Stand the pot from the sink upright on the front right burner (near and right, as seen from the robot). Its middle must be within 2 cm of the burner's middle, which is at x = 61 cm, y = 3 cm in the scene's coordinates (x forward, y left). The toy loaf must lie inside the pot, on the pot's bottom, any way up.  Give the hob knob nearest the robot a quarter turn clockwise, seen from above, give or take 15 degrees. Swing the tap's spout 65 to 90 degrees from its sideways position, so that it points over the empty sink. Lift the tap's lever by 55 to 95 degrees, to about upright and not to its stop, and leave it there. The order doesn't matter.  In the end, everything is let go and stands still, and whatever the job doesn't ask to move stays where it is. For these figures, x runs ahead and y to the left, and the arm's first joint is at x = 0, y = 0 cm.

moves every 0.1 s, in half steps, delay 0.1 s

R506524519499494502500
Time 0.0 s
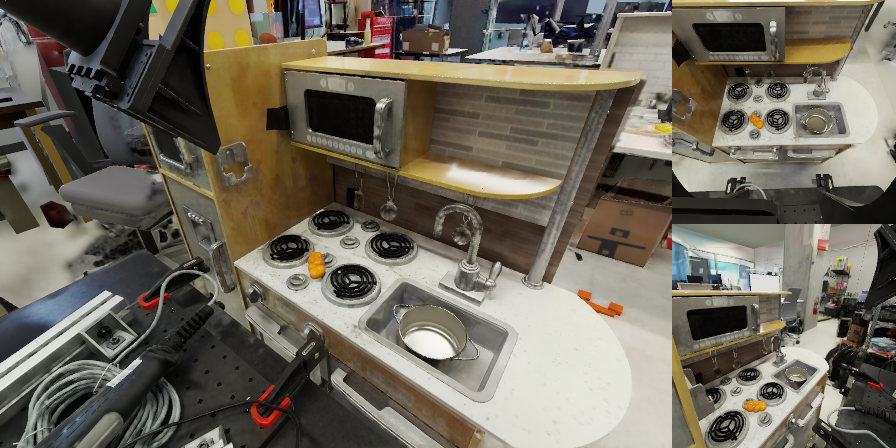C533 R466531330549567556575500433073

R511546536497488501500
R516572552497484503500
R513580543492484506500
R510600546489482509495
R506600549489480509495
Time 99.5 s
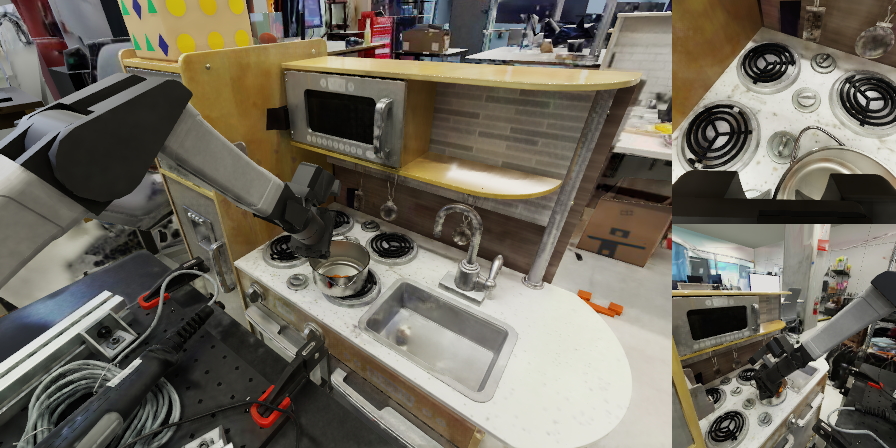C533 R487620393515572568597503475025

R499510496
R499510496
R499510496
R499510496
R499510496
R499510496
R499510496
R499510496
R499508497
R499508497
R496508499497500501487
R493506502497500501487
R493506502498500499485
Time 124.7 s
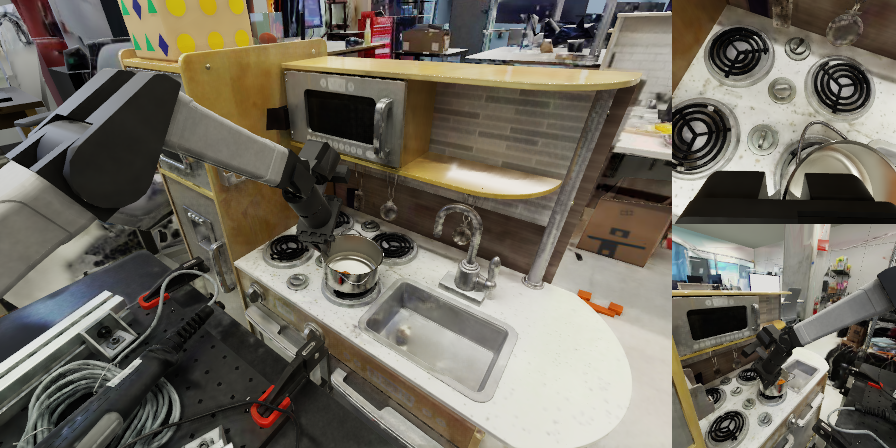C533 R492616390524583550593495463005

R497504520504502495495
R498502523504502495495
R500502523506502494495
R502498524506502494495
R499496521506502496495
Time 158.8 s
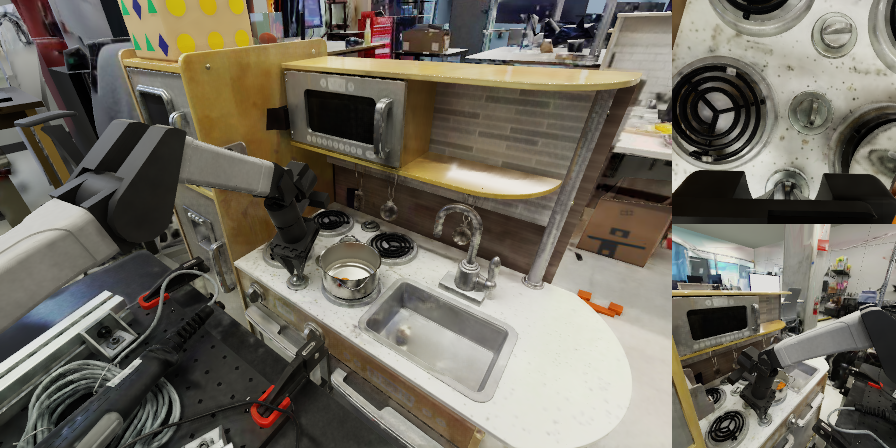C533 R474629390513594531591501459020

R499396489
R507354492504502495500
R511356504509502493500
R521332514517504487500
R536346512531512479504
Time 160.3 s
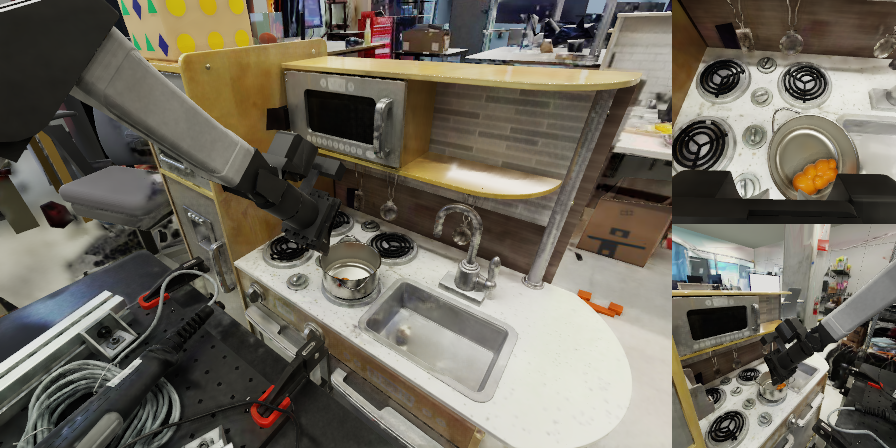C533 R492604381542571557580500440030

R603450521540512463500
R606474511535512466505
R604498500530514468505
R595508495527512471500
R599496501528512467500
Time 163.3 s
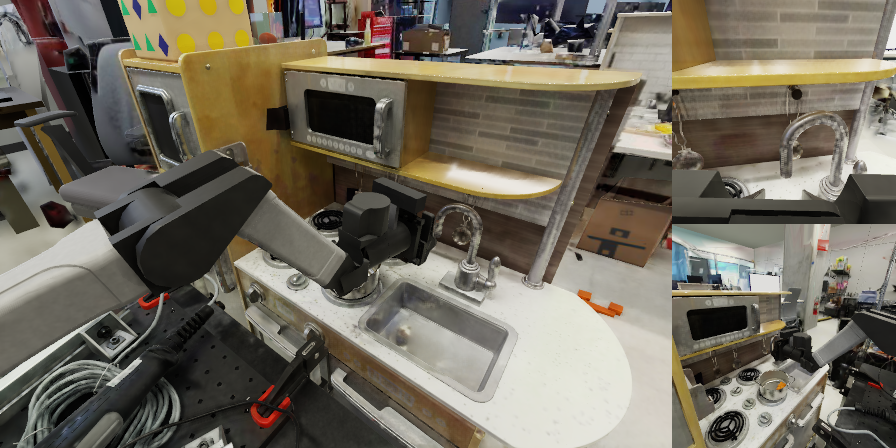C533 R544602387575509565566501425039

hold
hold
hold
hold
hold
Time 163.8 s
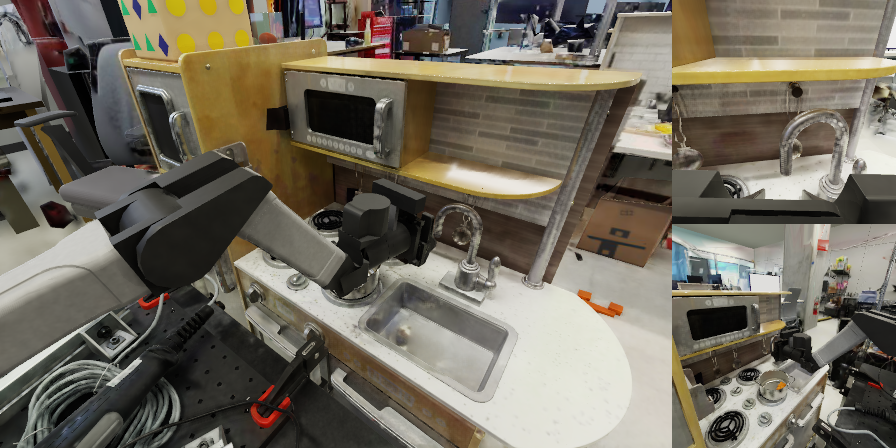C533 R544603386575510565566500425039

R506500506
R513504511
R519506513499500502500
R519510513496500505500
R516510510496500505500
R514510507
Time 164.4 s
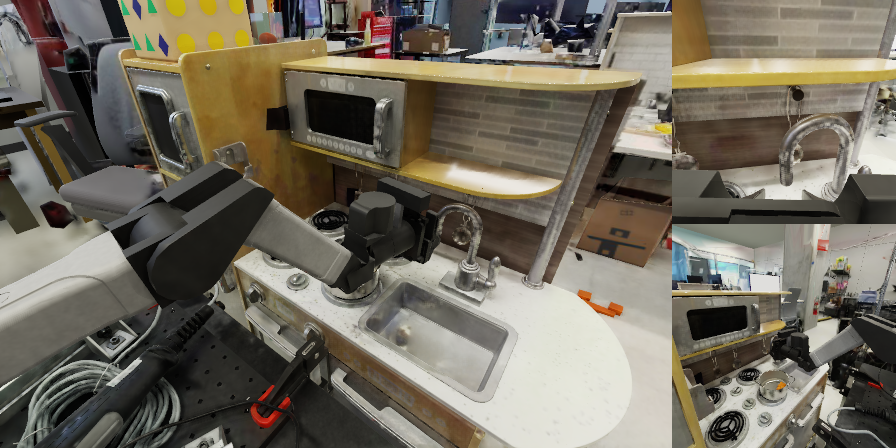C533 R547603389575509565566500425039

R511510506
R509512503
R508512503
R509508503
R509506503
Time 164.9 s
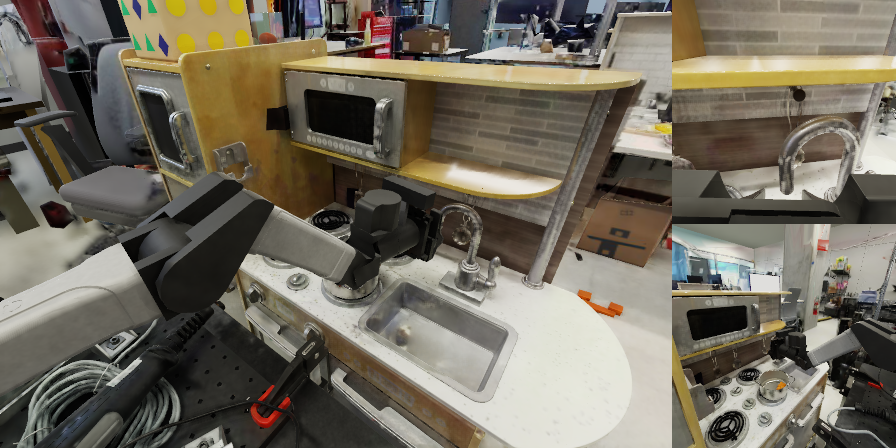C533 R549604391575510565566500425039

R509504503
R509502503
R509504503
R509502503
R508502501
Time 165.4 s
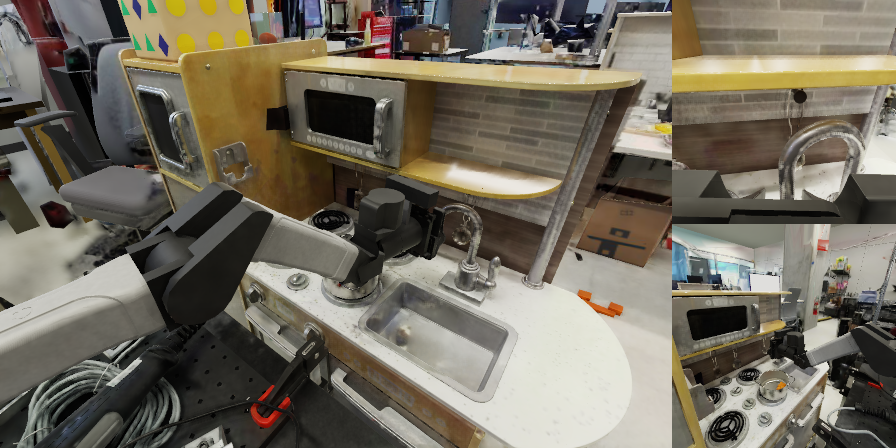C533 R551604392575510565566500425039

R508498501
R508492501
R508484501501500498500
R506480500
R506484500
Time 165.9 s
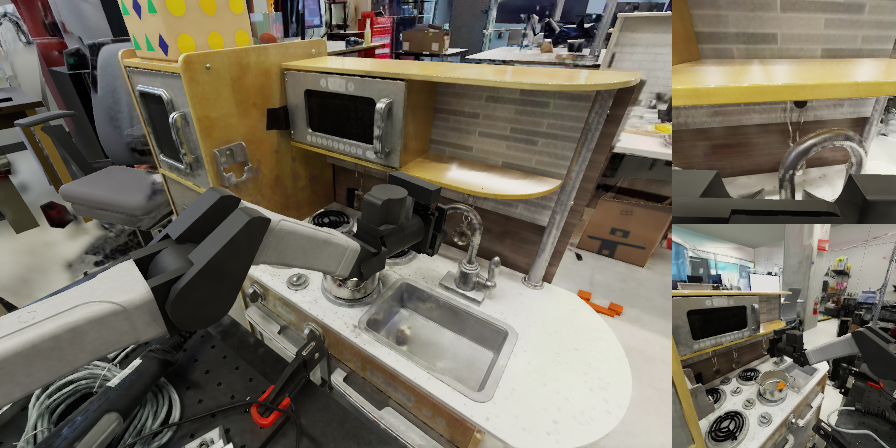C533 R551603393575511565566500425039

R504486499
R504486499
R506484500
R506486500
R504484499
R504486499
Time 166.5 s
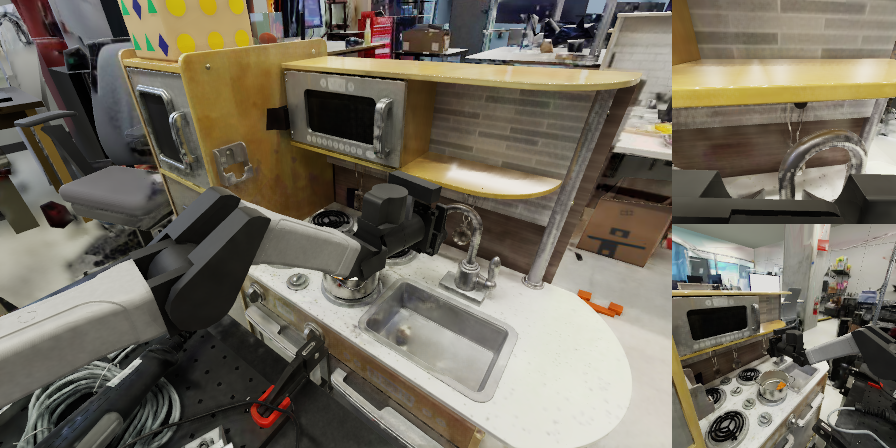C533 R552603393575511565566500425039

R504490499
R505490498
R503490499
R502490501
R501490503
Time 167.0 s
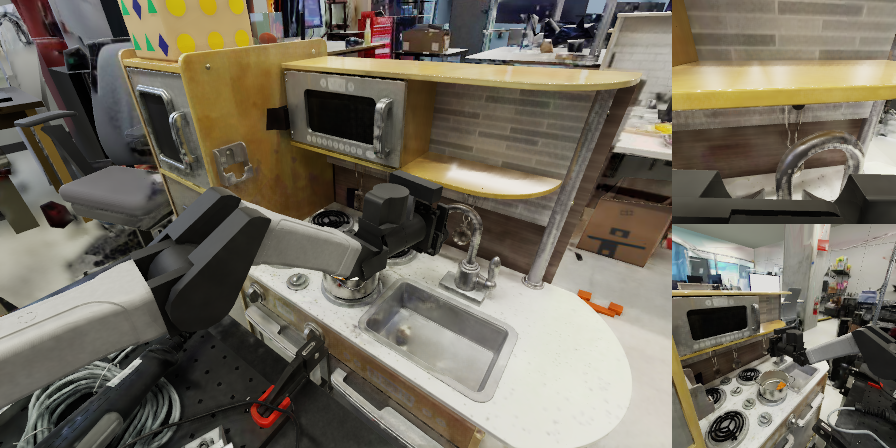C533 R552603393575511565565500424039

R499492502
R499490502
R499492502
R499492502
R499492502
R499492502
R499492502
R499492502503500499495
R501490503503500499495
R501486503503500497490
R503484503503500497490
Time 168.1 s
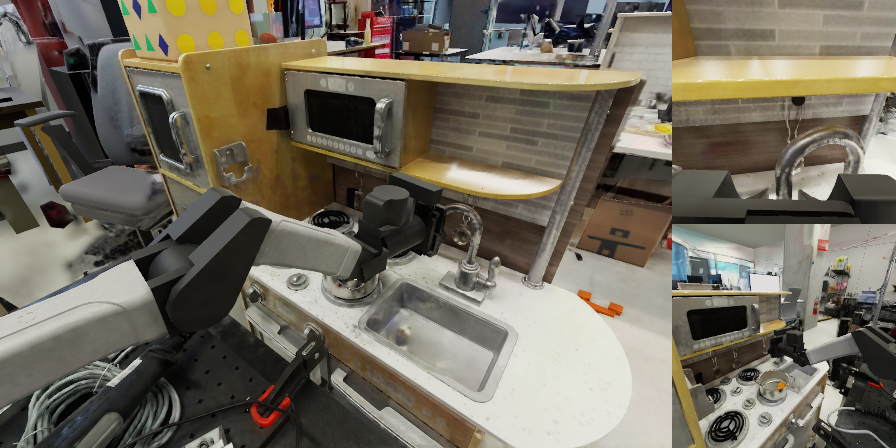C533 R552604392575512565566500425031

R503484503503500497495
R503486503
R503486503503500499496
R501486503503500499493
R501488503
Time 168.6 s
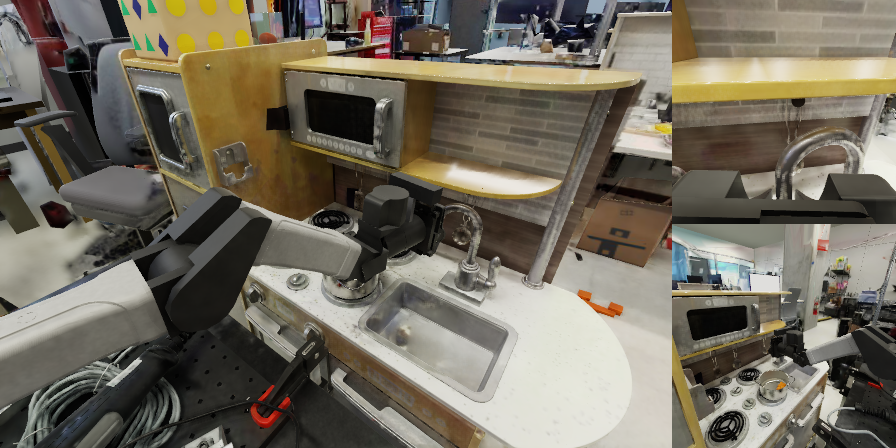C533 R552603392575511565566500425020

R501488504
R501490504
R501490504
R501490503
R501490503503500499495
R501492503503500499495
R499494502502500501491
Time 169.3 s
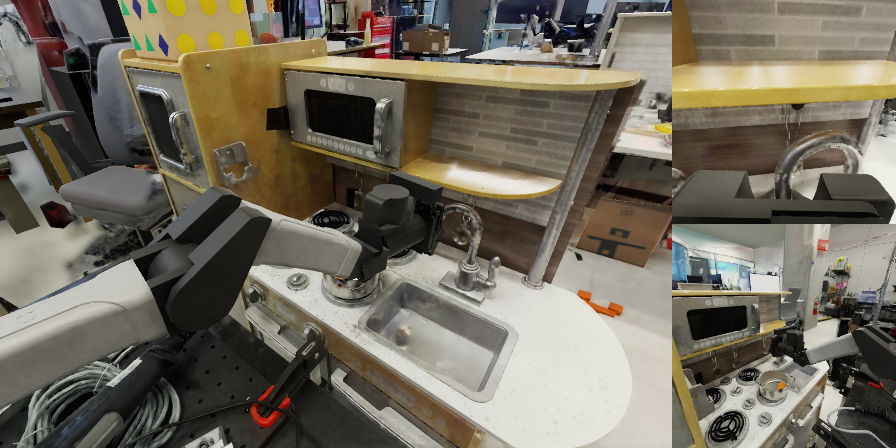C533 R552603393575510565566500425016

R499496502502500501492
R499496502502500501495
R501496503502500501493
R502496501500500500505
R501496503
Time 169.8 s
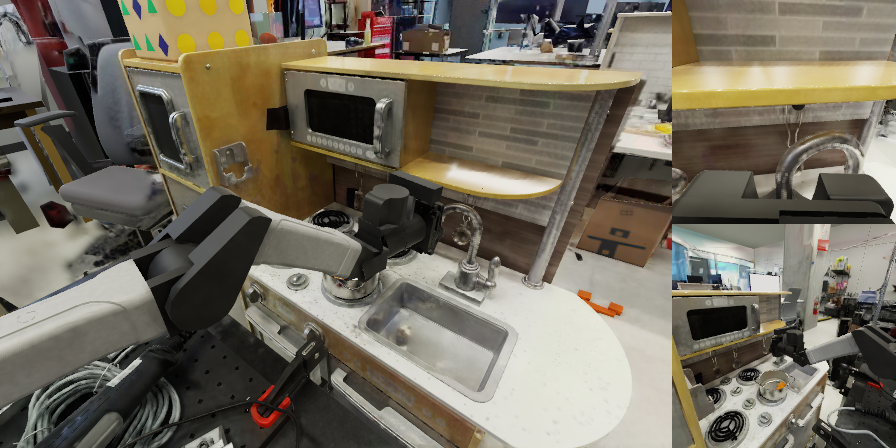C533 R552602393575510565566500425014

R499494497
R498492495
R496492492
R495490490
R493488489
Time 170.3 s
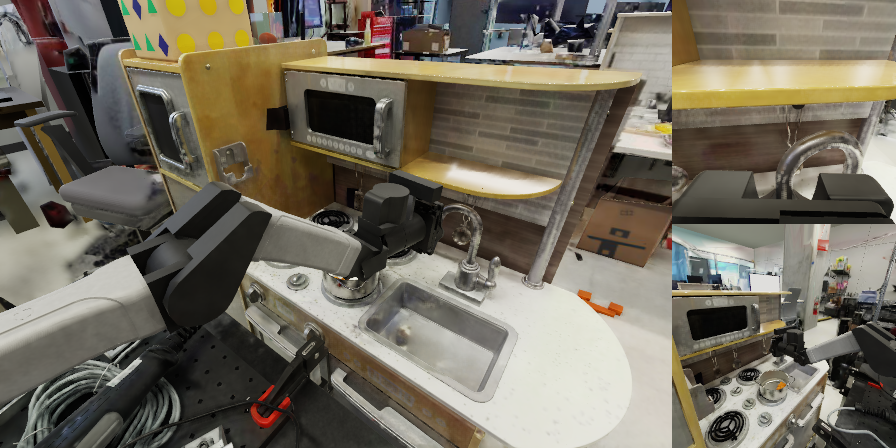C533 R552602392575512565566499425014

R494486487
R492484487
R493482485505500498500
R493482483505500498500
R493482483508500496500
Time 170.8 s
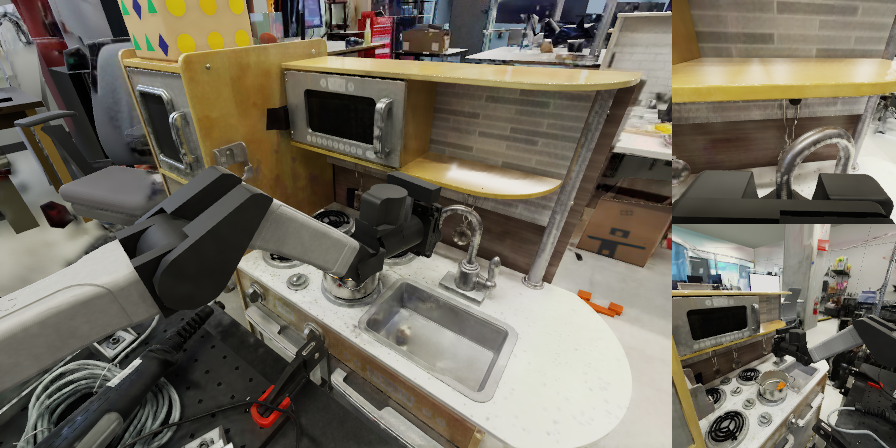C533 R550602389575513565566499425014

R494482481508500496500
R495482479508500496500
R496484475506500496500
R497484472506500496500
R498486470506500496500
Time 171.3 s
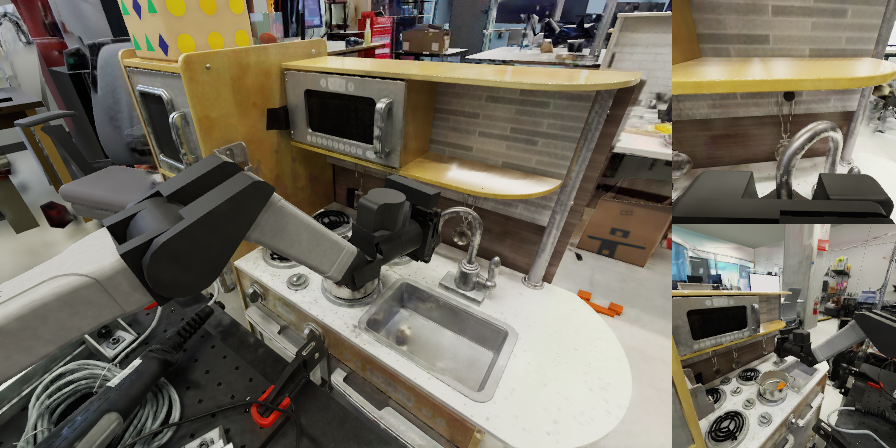C533 R548602385574513566566500425014

R498486468506502496500
R502486477506502496500
R503486484506502496500
R504488489505502498514
R503488491505502498505
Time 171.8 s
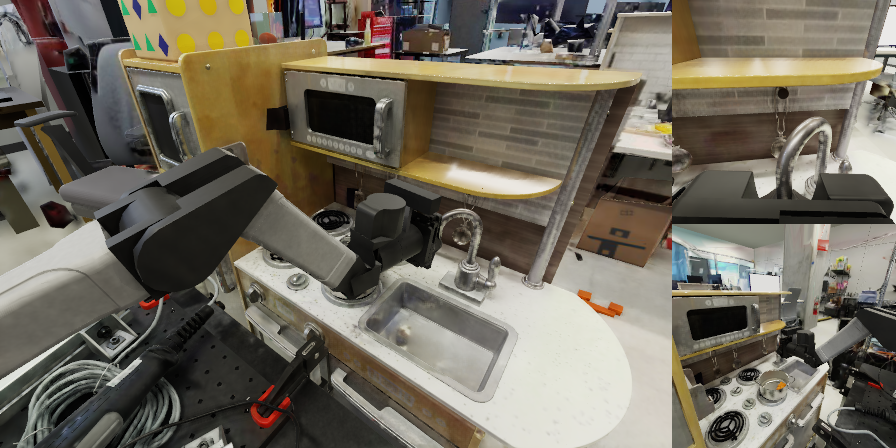C533 R548602382574512566566500425015

R503488491
R500502487501502498493
R498514487
R499518489
R499520491
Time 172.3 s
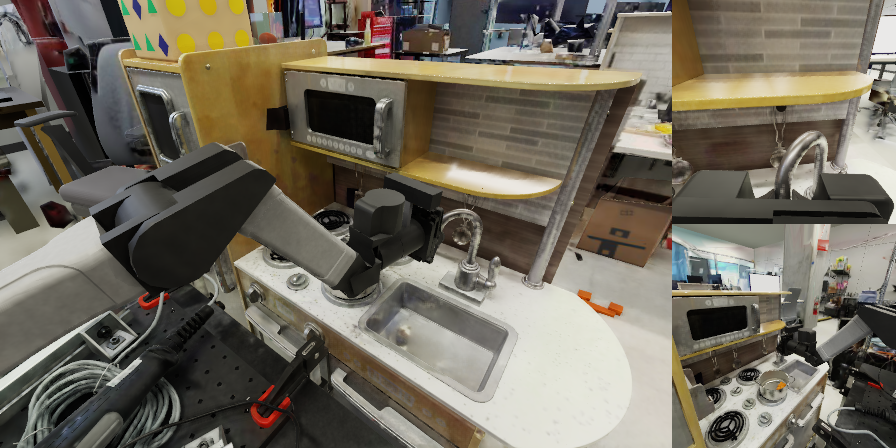C533 R548598382575508566566501425017

R500520494
R508522490495506502500
R515524488494510504500
R516522478493512508500
R520520467490514509500
R522518455487518512500
R525516447486518516500
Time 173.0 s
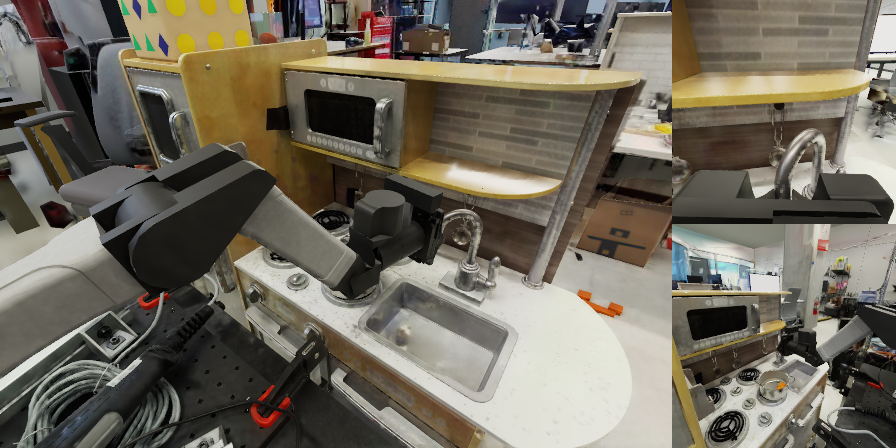C533 R549599381575509565565501424017

R527512448486518516500
R524510455487516514500
R518514466489512513500
R507518479489508513500
R501520484489508513500
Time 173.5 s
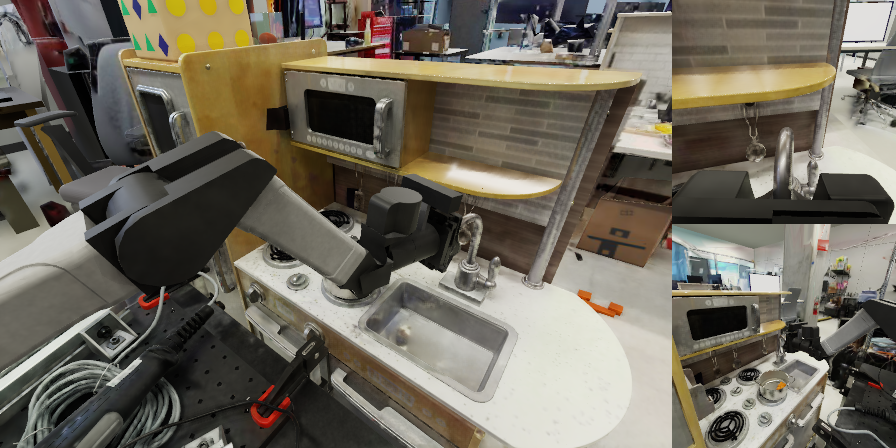C533 R554598373580516558559501419017

R503518486489508513500
R506512483492508512500
R509508480492508512500
R510504484493506508500
R508502488495506507500
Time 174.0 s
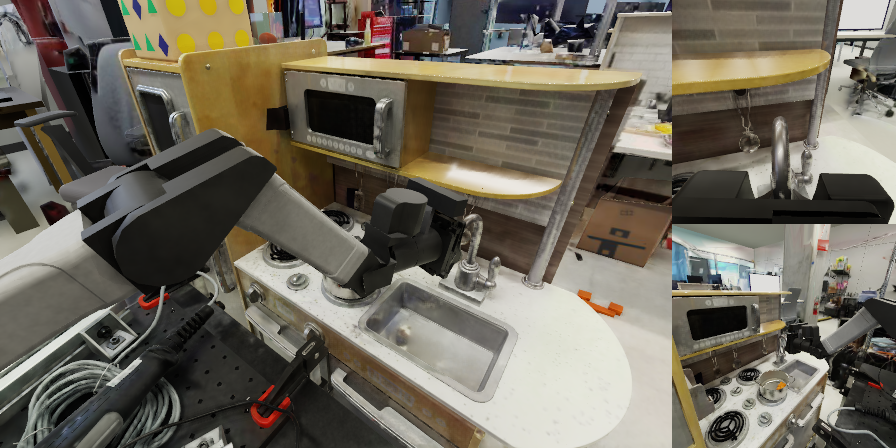C533 R554601370580522556557501418017

R506500496496504505500
R502498501496504505500
R502498501496504505500
R501496503
R503492503
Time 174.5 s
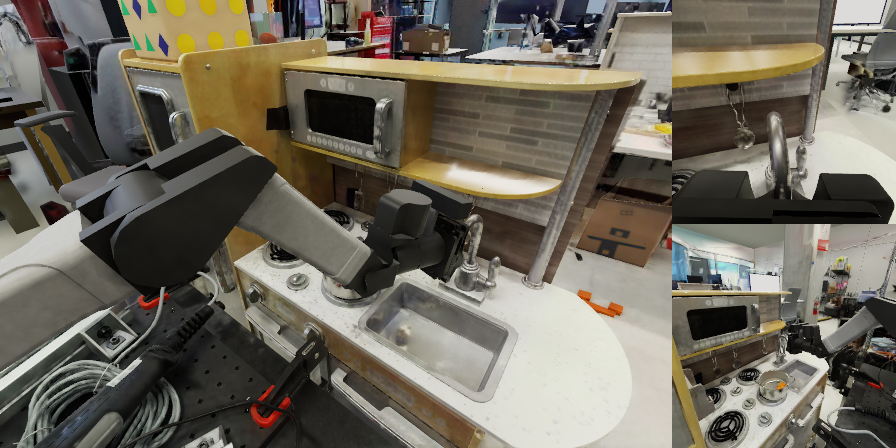C533 R554602369580525554556500417017

R504486506
R504486508
R502488507
R501492504
hold
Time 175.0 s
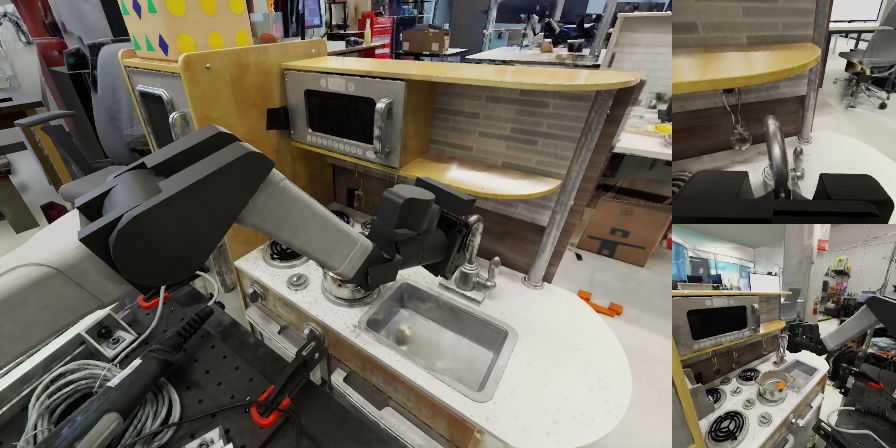C533 R555601368581526553554500416017

hold
hold
hold
R497504501500498500527
R497504501500498500527
R497504501500498500515
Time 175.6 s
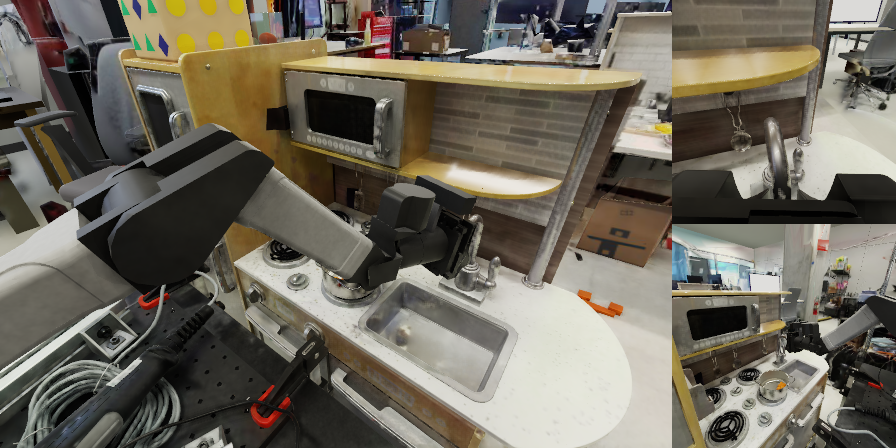C533 R555601369581526553554500416038

hold
hold
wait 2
R474496485492498510500
R450492468486496521500
R428484456479492529500
